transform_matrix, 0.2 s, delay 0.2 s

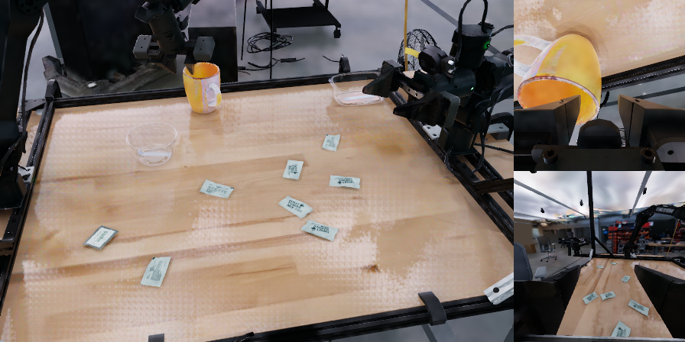R -75 -232 200, -26 96 5, 97 26 -2, 80. L 306 100 103, 34 -22 -91, 40 91 -7, 38. Camera -758 120 616, 78 -15 -61, -18 -98 0
right matrix: 0.033 0.965 -0.260 -0.075 -0.047 0.261 0.964 -0.232 0.998 -0.019 0.054 0.200; gripper: 0.080
left matrix: -0.850 0.399 0.344 0.306 0.341 0.915 -0.216 0.100 -0.401 -0.066 -0.914 0.103; gripper: 0.038

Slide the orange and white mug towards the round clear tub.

right matrix: 0.033 0.965 -0.259 -0.075 -0.047 0.261 0.964 -0.232 0.998 -0.019 0.054 0.201
left matrix: -0.851 0.391 0.350 0.310 0.342 0.919 -0.195 0.098 -0.398 -0.047 -0.916 0.095
